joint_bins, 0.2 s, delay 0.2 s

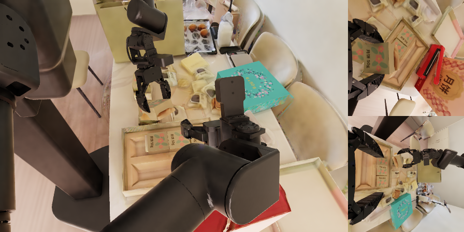R joints -33 -72 39 -113 -38 17 65, 381 -181 350, -5 76 -64, 100 4 -2, 103. L joints -85 46 -120 -130 100 24 31, 259 5 200, 13 -50 -85, -81 -56 20, 86. Camera 243 -513 838, 9 59 -80, 99 -15 0

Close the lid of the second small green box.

129 128 128 128 128 128 128 250 136 113 134 133 161 115 159 196
